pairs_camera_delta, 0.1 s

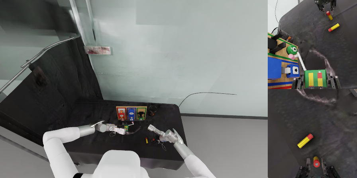R 184 464 1123, -37 43 82, 55 -61 57, 27. L -67 354 1115, 75 22 63, -13 97 -18, 52. Camera 1186, 1 -68 -74

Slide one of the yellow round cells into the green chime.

R: position x=-1 y=-1 z=+1 rotation rx=+0.2 ry=+0.0 rz=+0.0 grip=-3 | L: position x=+0 y=+0 z=+0 grip=-16
